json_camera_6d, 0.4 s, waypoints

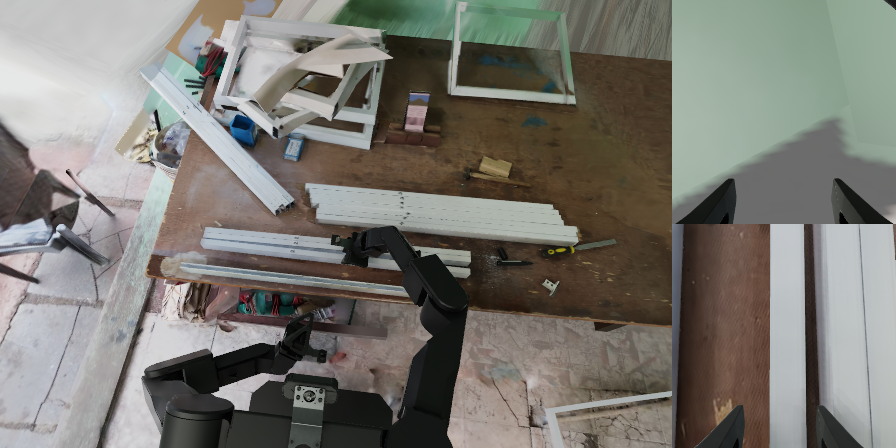R 30 107 1331, -51 33 79, 12 -89 44, 37. L -74 263 1092, 49 -74 -45, 9 -47 88, 48. Camera 1297, 2 -44 -90
{"right": {"position": [0.030, 0.107, 1.331], "rotation": [-0.850, -0.324, -0.415, 0.122, -0.887, 0.445], "gripper": 0.037}, "left": {"position": [-0.074, 0.263, 1.092], "rotation": [0.866, 0.471, 0.170, 0.086, -0.475, 0.876], "gripper": 0.048}}

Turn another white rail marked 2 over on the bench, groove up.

{"right": {"position": [0.015, 0.118, 1.353], "rotation": [-0.851, -0.329, -0.409, 0.128, -0.886, 0.447], "gripper": 0.037}, "left": {"position": [-0.074, 0.263, 1.092], "rotation": [0.866, 0.471, 0.170, 0.086, -0.474, 0.876], "gripper": 0.049}}
